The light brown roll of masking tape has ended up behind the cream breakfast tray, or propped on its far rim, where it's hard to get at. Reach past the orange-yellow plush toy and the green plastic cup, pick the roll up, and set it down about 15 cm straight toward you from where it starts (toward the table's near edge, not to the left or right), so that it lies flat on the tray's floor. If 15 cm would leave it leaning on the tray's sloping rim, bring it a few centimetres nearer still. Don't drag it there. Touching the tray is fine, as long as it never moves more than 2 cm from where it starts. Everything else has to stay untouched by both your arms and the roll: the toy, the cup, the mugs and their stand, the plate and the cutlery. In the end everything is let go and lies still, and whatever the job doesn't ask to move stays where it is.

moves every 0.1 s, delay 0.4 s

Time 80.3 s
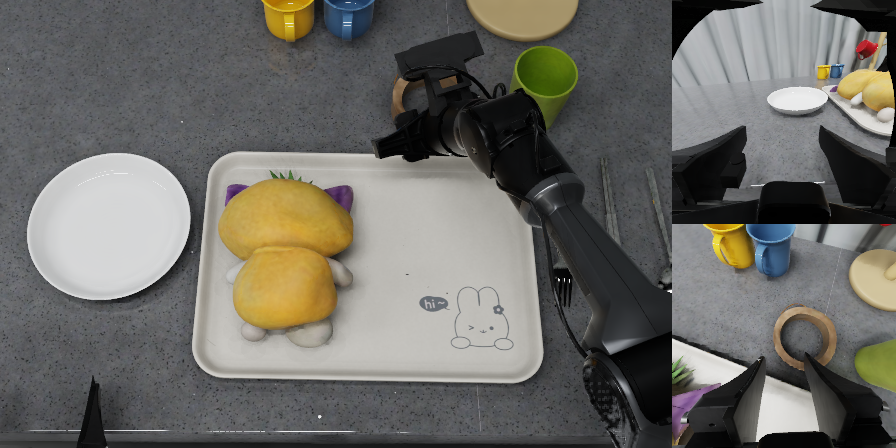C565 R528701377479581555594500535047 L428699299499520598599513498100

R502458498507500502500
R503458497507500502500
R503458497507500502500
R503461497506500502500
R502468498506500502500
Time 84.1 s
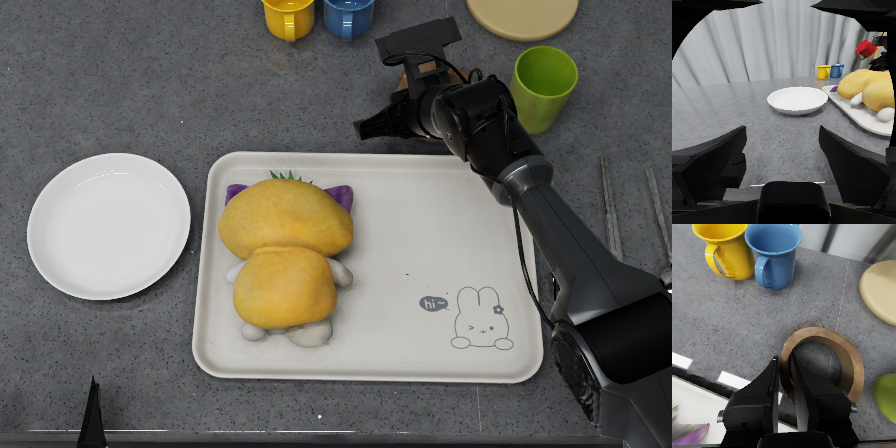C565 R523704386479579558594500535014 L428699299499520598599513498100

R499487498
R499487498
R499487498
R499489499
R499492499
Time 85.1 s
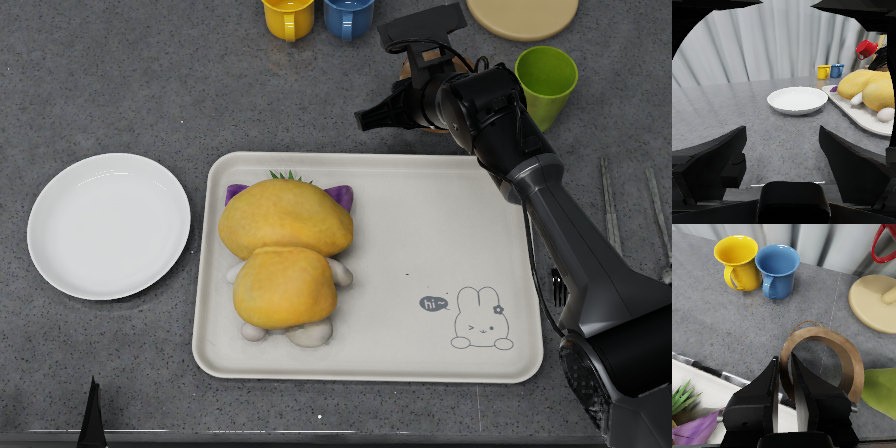C565 R523696385478578559594500535014 L428699299499520598599513498100

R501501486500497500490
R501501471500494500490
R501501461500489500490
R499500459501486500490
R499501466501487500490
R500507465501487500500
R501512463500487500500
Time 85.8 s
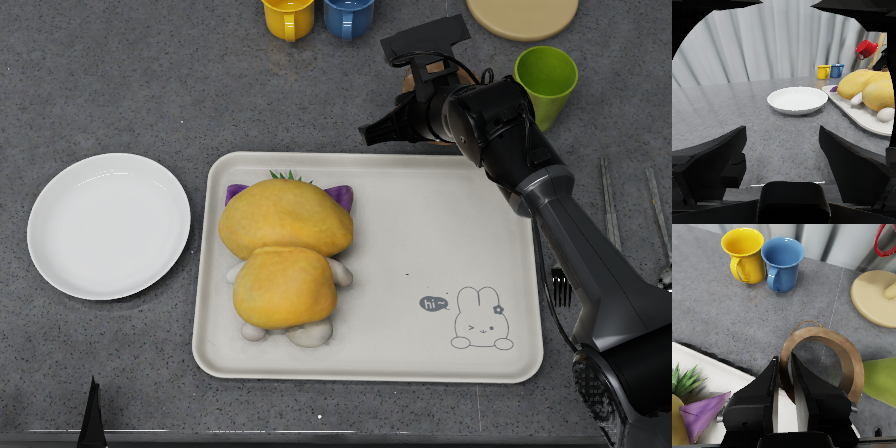C565 R524696378476578557592500539014 L428699299499520598599513498100

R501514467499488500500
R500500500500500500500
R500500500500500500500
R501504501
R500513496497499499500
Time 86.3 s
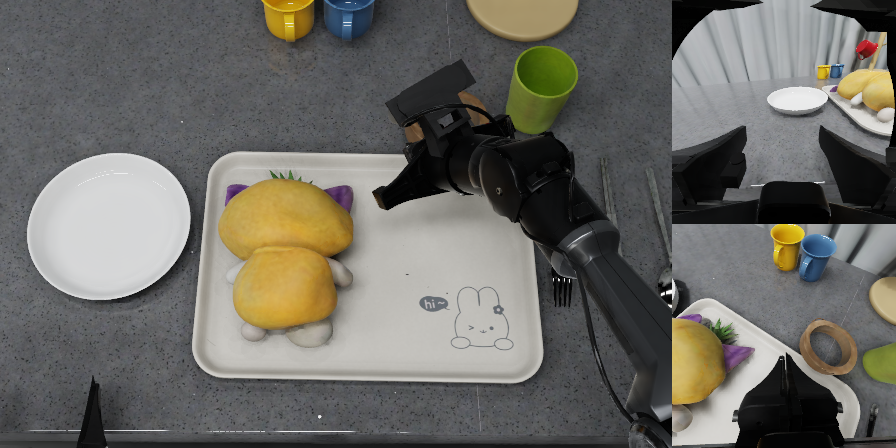C565 R523693361464577553582498558000 L428699299499520598599513498100

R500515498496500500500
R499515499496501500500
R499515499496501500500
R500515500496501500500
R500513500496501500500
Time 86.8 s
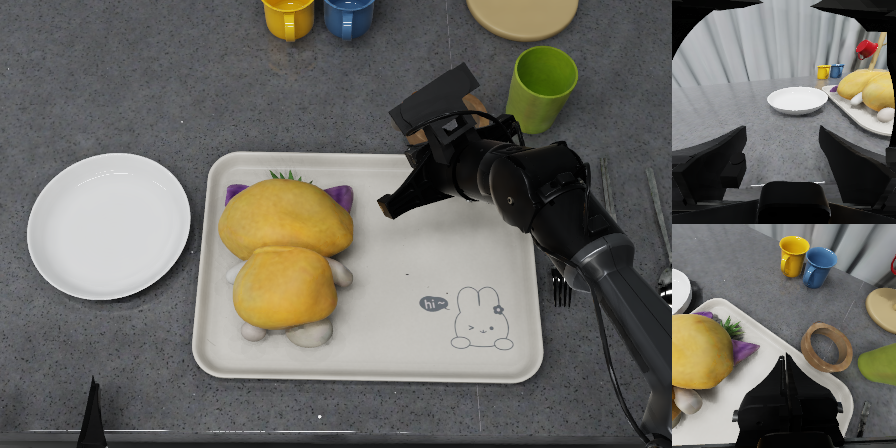C565 R523690360463575555580496560000 L428699299499520598599513498100

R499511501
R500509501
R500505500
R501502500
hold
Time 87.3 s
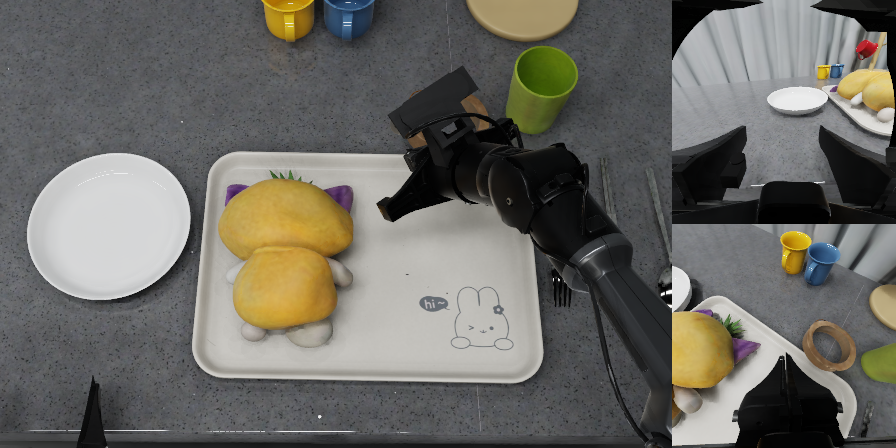C565 R523691359463576554580497560000 L428699299499520598599513498100

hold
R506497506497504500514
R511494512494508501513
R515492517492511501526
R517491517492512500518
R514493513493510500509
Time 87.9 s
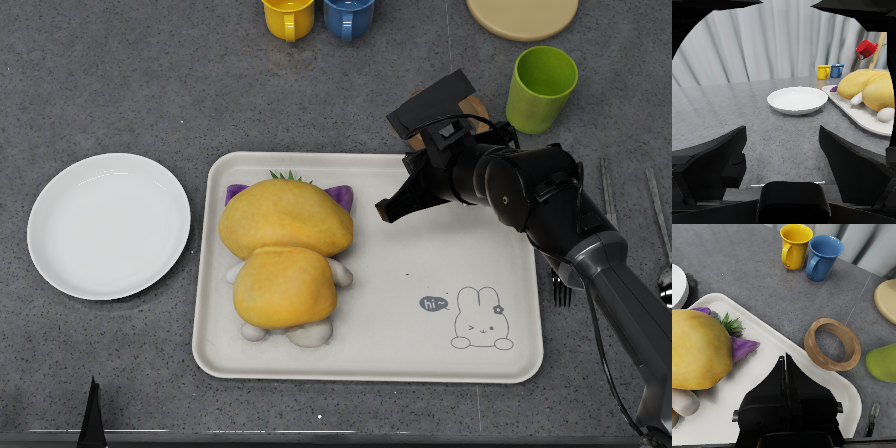C565 R523693360463577552580498559002 L428699299499520598599513498100

R513495510495508499517
R511496508496506499517
R510496508497505499508
R510496508497504499500
R510496507498504499500
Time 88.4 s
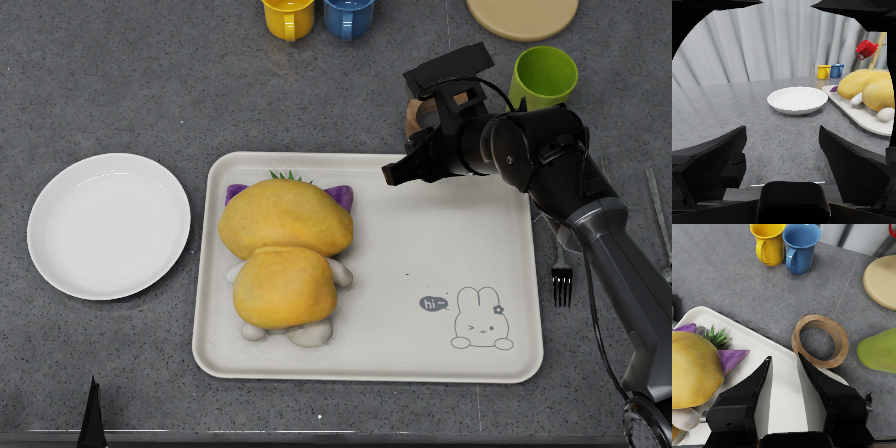C565 R527692365468581549588507547034 L428699299499520598599513498100

R510496507498504499500
R509495505498503499500
R507494503
R506494501
R504494500
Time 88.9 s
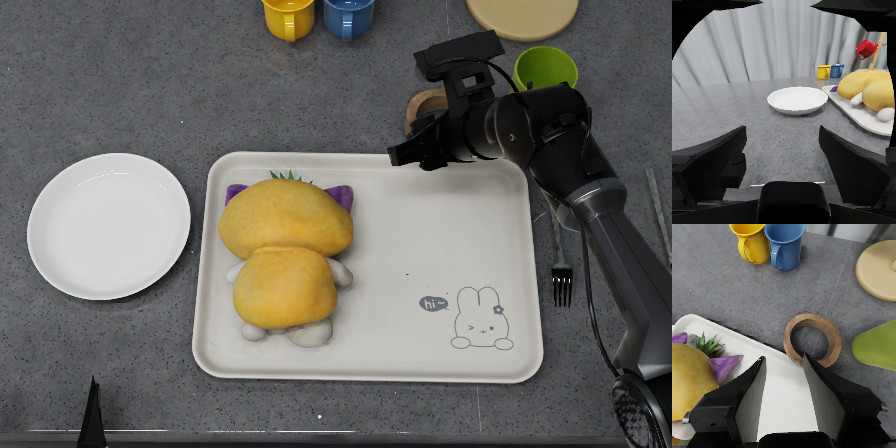C565 R529692368471584546591510540046 L428699299499520598599513498100

R504494500
R504494500
R504493500
R504494500
R503496500
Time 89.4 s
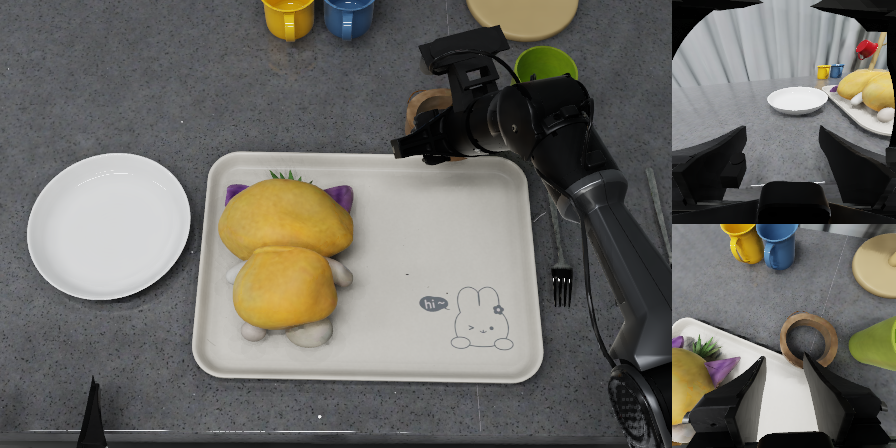C565 R530693369472585545592511538046 L428699299499520598599513498100

R501497500
R500497499
R500497499
R500497499
R500498499
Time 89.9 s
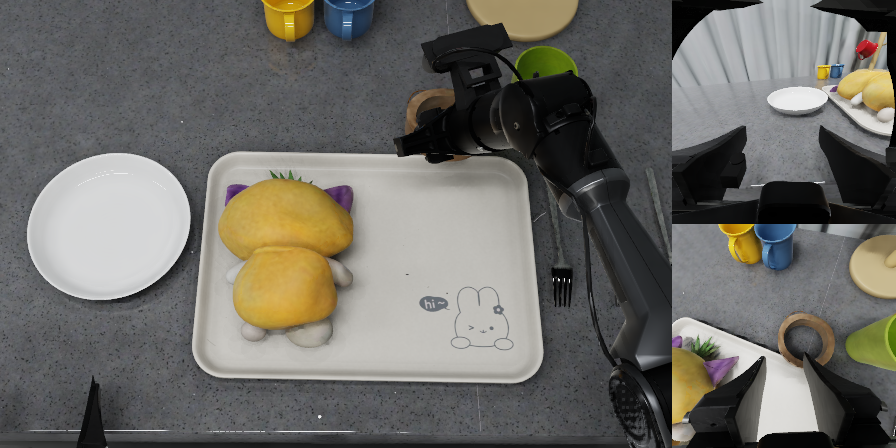C565 R531692369473585545592510537046 L428699299499520598599513498100

hold
hold
hold
hold
hold
R496506508
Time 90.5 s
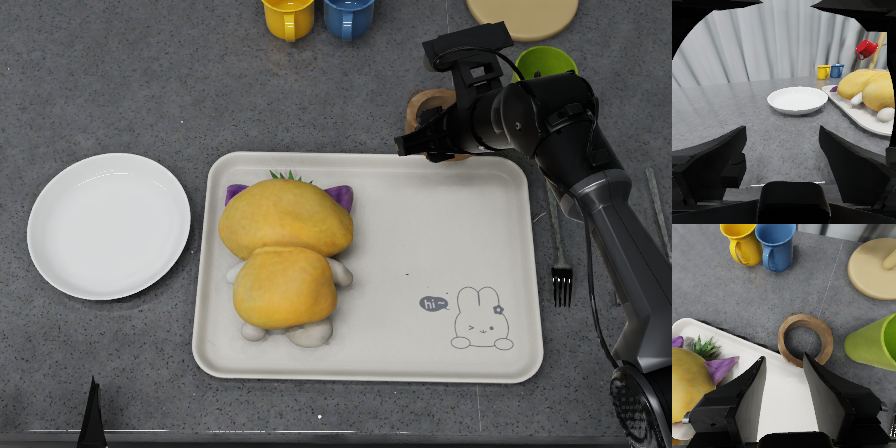C565 R531691369473585546592510538046 L428699299499520598599513498100

R493511517
R490520522
R488527522500500499500
R489529517
R489526515
R490520510
R492518507
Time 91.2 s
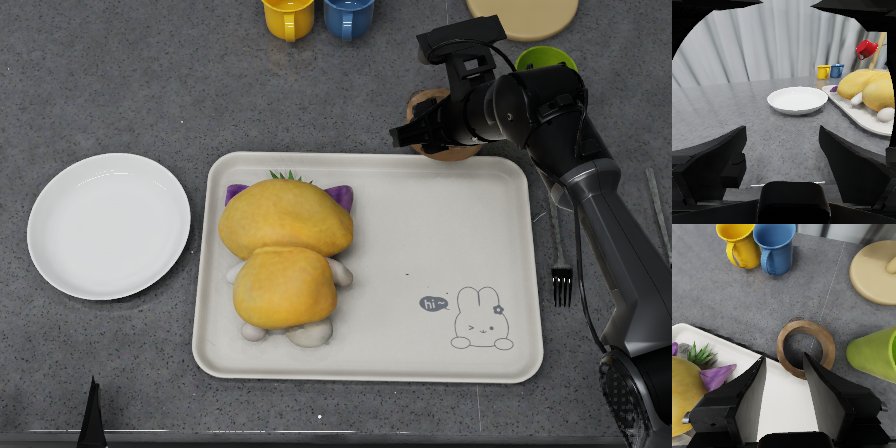C565 R530694374473585545592509537046 L428699299499520598599513498100

R493514504
R494511503
R495507502501499500460
R496505501501499500460
R496505501500499500470
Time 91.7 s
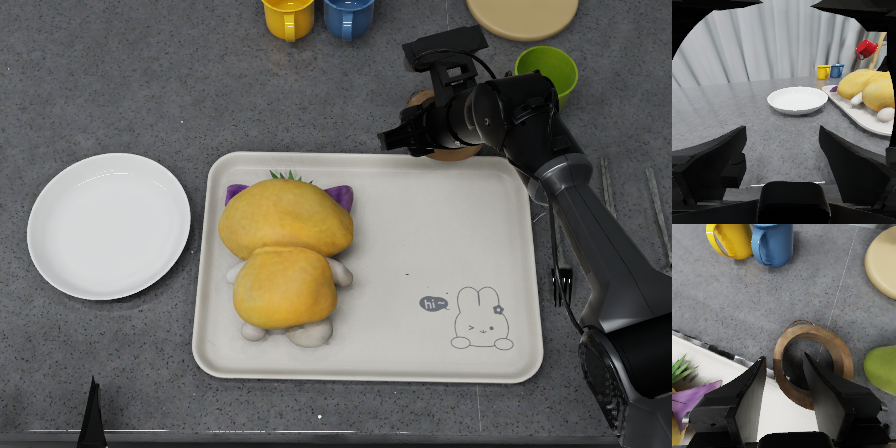C565 R528703378474585546592509537046 L428699299499520598599513498100

R496505500500500500485
R496505499500500500485
R496505499500500500486
R498498499
R499491498
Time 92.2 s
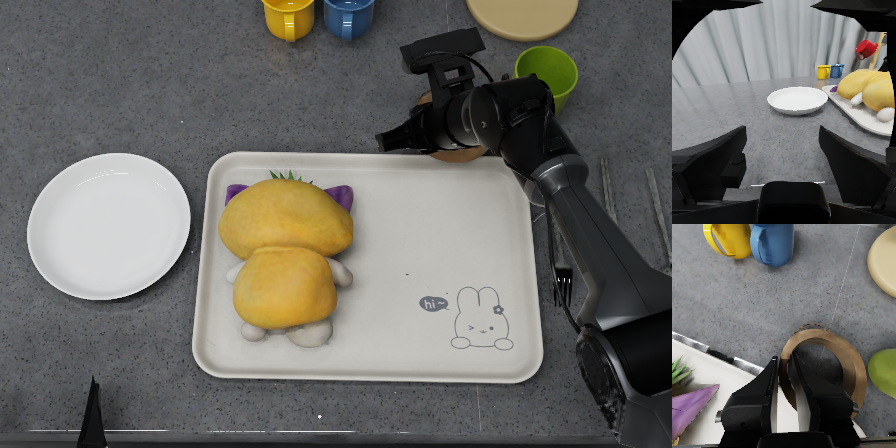C565 R528704378473584546592509537016 L428699299499520598599513498100

R499483496
R499475495
R500470494
R501467494
R501472495
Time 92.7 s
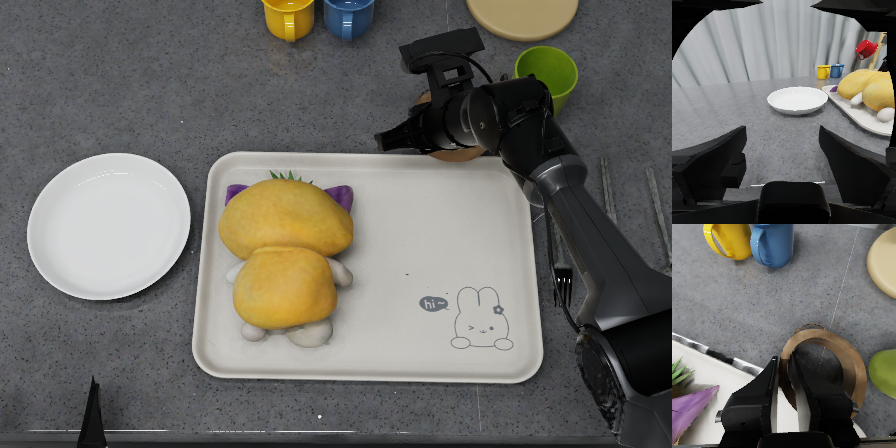C565 R527704378474585546593509537016 L428699299499520598599513498100

R501477498
R500482500
R501484500
R501484500
R500484500
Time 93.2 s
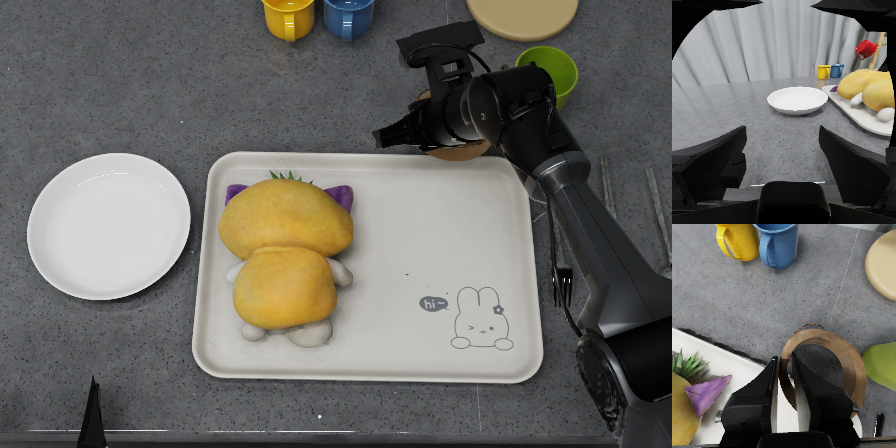C565 R527699376474586544592509537016 L428699299499520598599513498100

R500486501
R500491501
R500496500
hold
hold
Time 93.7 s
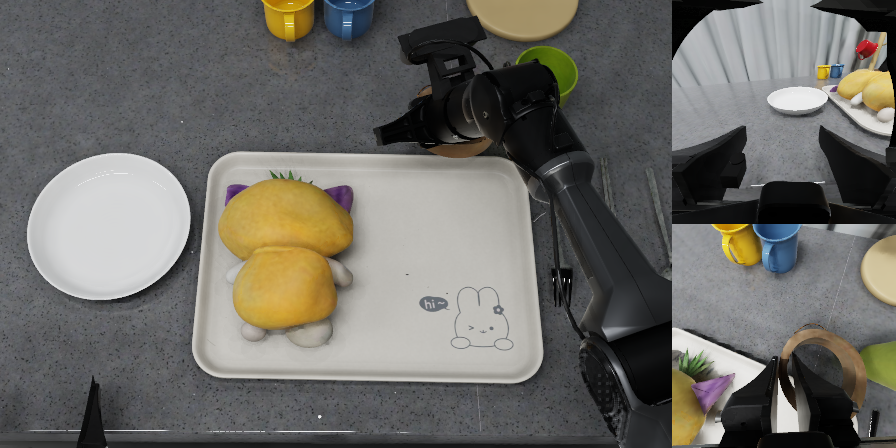C565 R527696376474585545592509537016 L428699299499520598599513498100

hold
R499501492500498500490
R499501484501497500490
R497502472504493500490
R495503466507489501490
R493504462510485502490
R492505462511483502490
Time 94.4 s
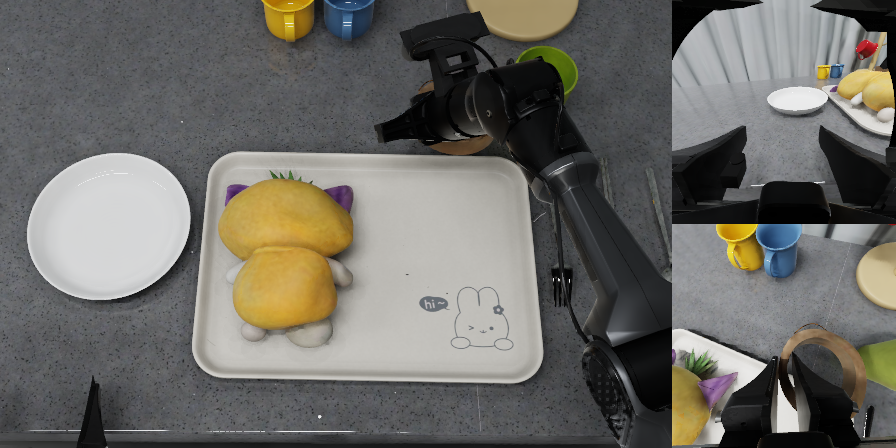C565 R527694374474585546592508538016 L428699299499520598599513498100

R492510462512482502490
R492513464511483502490
R494513476508488502490
R494517483505492501490
R495520487503495501490
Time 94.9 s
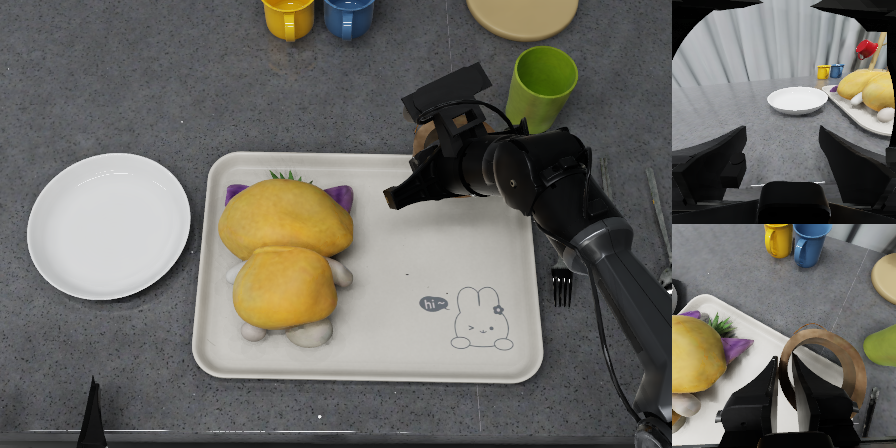C565 R526694358465580549584504554016 L428699299499520598599513498100

R496522487502497501490
R497524491
R498523496
R498522499
R498520499
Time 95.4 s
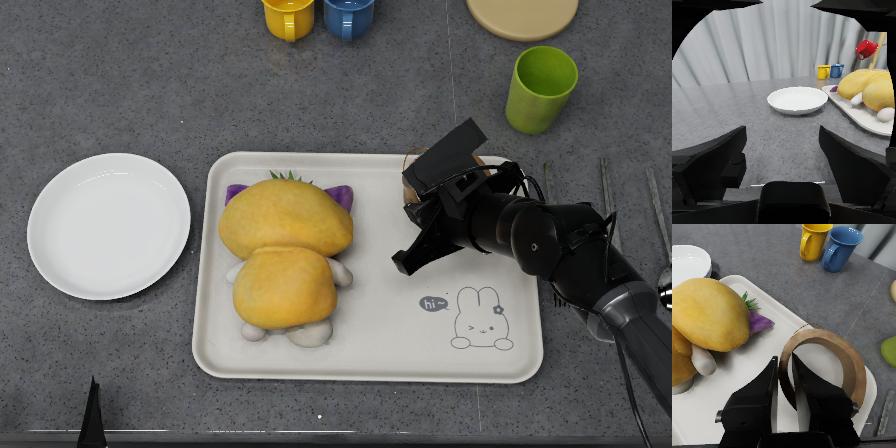C565 R524697347455574551574499567016 L428699299499520598599513498100

R499519500
R499520500
R499521501
R500523501497501500490
R500522501497501500490
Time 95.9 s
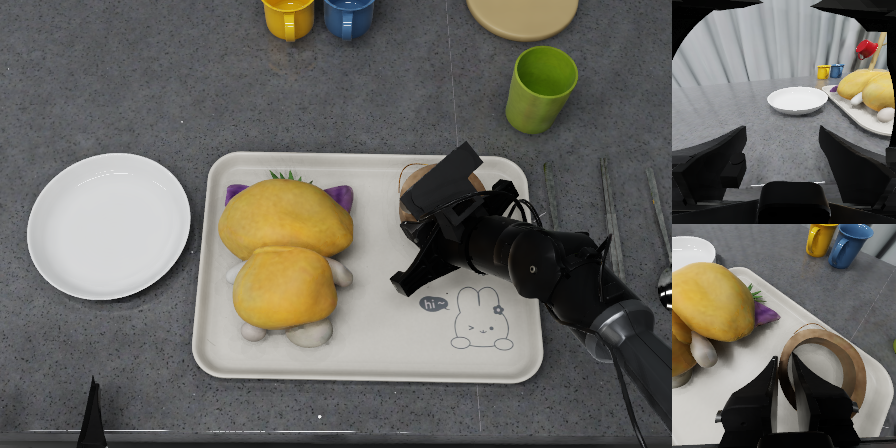C565 R523701345454572552573497568016 L428699299499520598599513498100

R500521501496501500490
R501520501496502499490
R501520501496502499490
R501519501495502499490
R501519500495501499490
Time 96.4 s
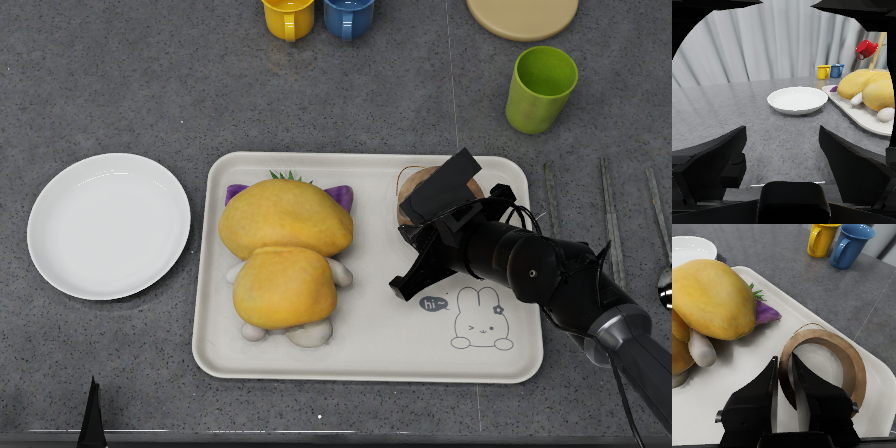C565 R523702345453571553572497569016 L428699299499520598599513498100

R501516500496501500490
R501509500
R501504500
R501502500
R501502500
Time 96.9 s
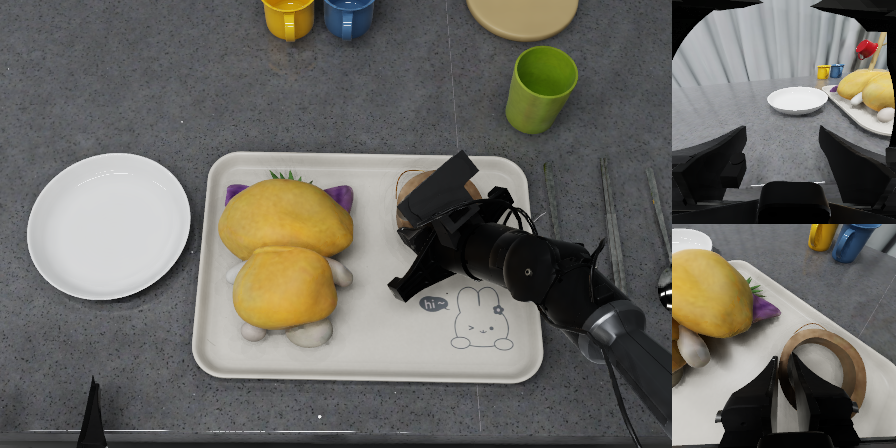C565 R523705345454572551573498569016 L428699299499520598599513498100

R501502500
R501502500
R501502500
R501502500
hold
hold
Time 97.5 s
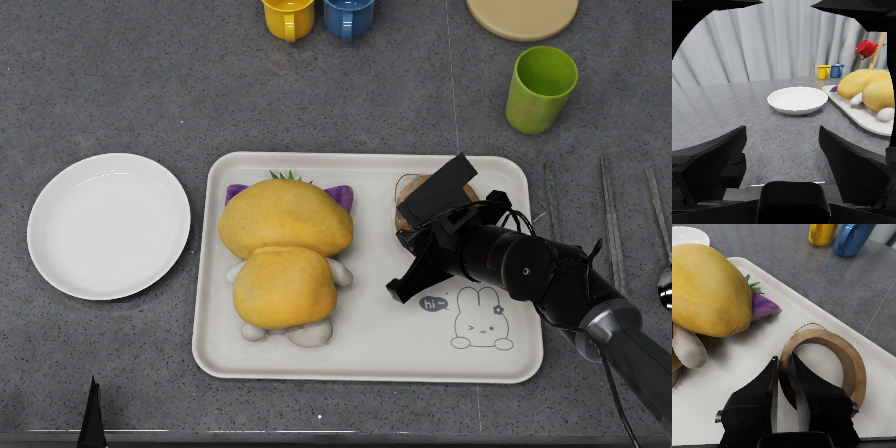C565 R523706345453572551573499568016 L428699299499520598599513498100

hold
R501501500500500499522
R501501500500500499522
R501501499499500499516
R499498499
R499497499
R498496499
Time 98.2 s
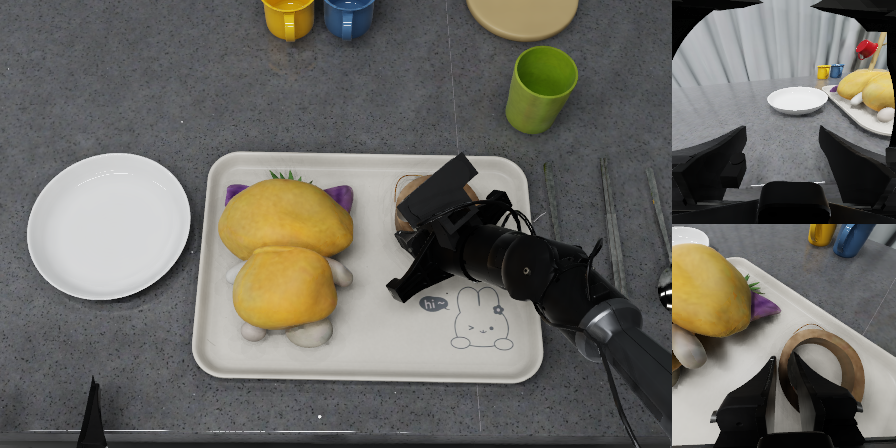C565 R523707345454573551573499568027 L428699299499520598599513498100

R498496499
R498488499
R498480499
R499467497501500501505
R500457496502500501505
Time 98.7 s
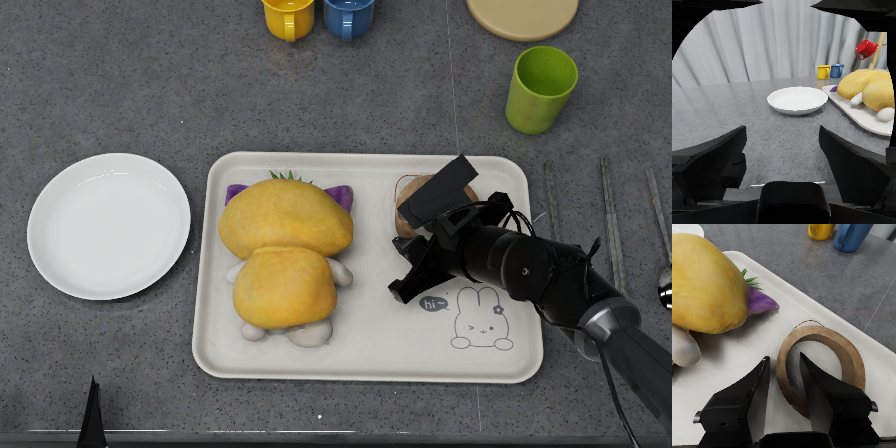C565 R524708345455574550574499568036 L428699299499520598599513498100

R502452493502500501540
R503451490501500501538
R504457488501500500540
R505462488501500500527
R503475492501500500514
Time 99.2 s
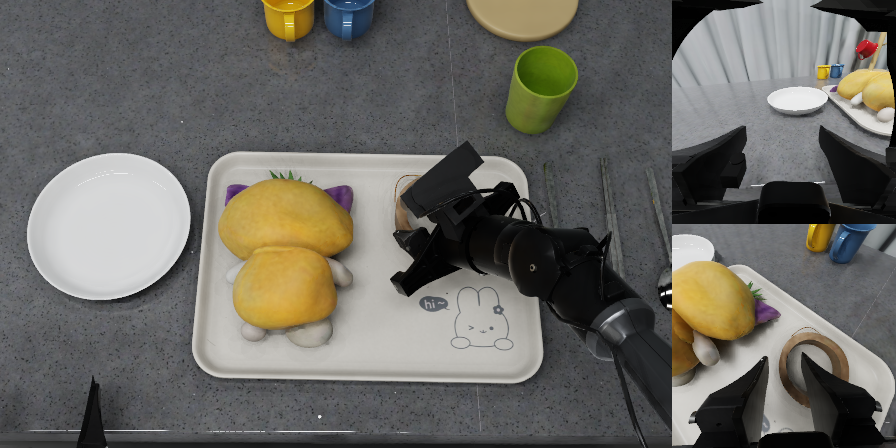C565 R524699344455574550574499568047 L428699299499520598599514498100

R501486497
R499493500
R499495502
R498495502
R498495502
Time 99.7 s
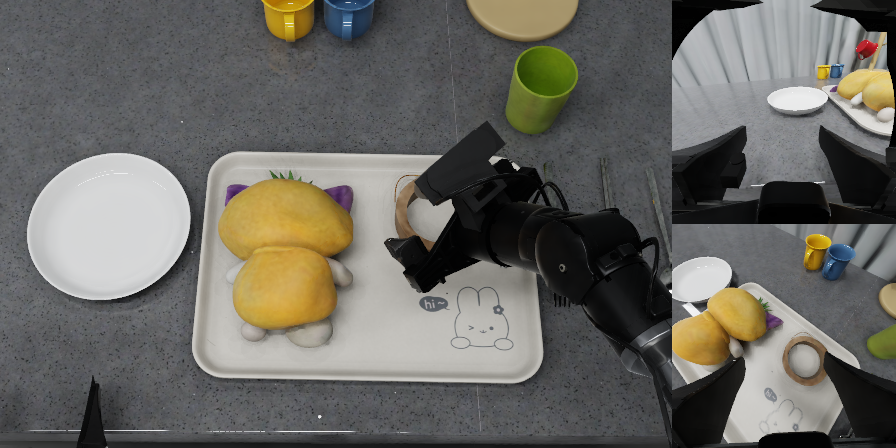C565 R526685340455574550573499568099 L428699299499520598599514498100

R499495502
R499496502
R499497502
R499498501
R499498501
hold
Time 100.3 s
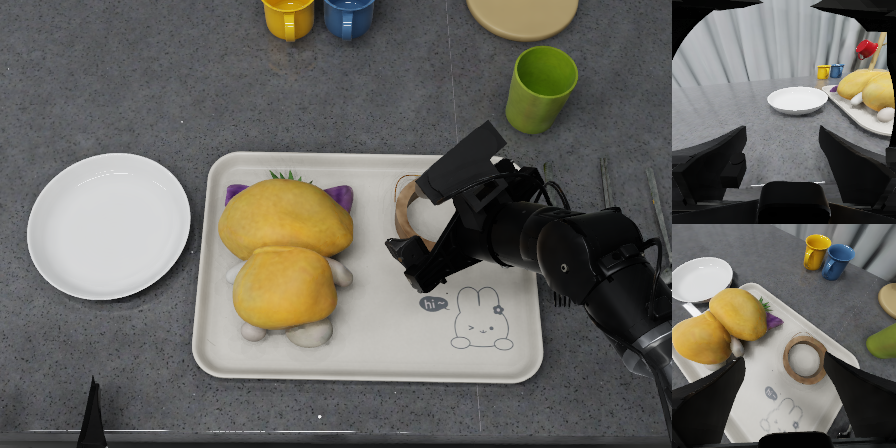C565 R526684339455574550573499568099 L428699299499520598599514498100

hold
hold
hold
hold
hold
hold
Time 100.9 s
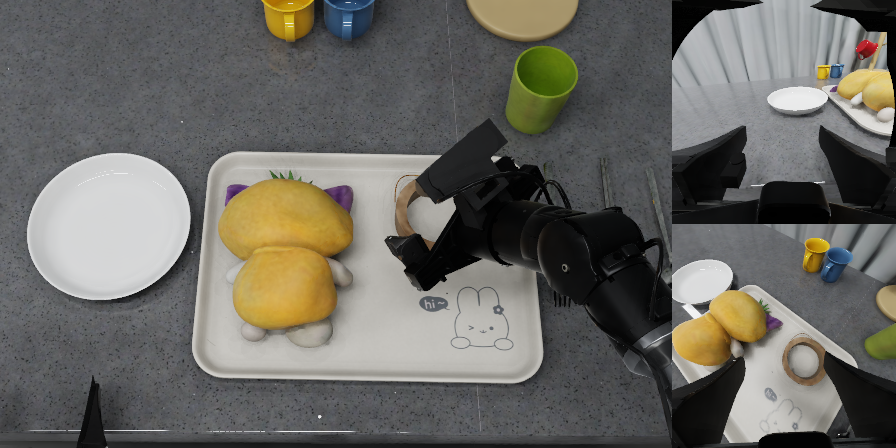C565 R526683340455574550573499568099 L428699299499520598599514498100

hold
hold
hold
hold
hold
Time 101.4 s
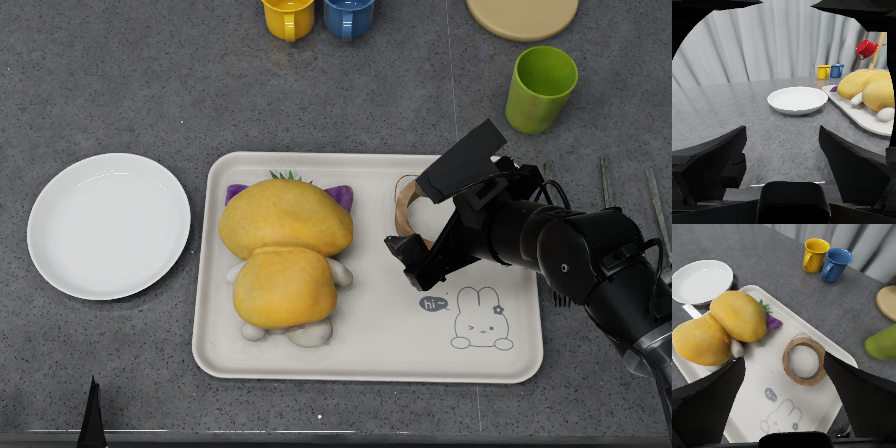C565 R525683340455574550573499568099 L428699299499520598599514498100

hold
hold
hold
hold
hold
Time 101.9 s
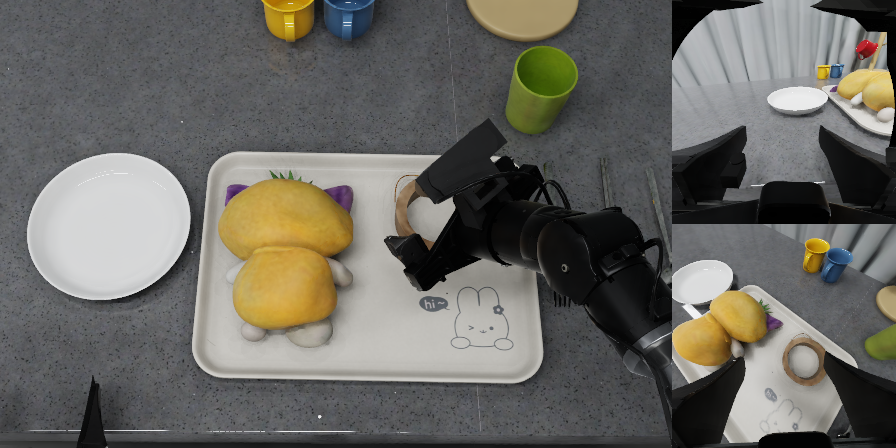C565 R525683340455574550573499568099 L428699299499520598599514498100

done
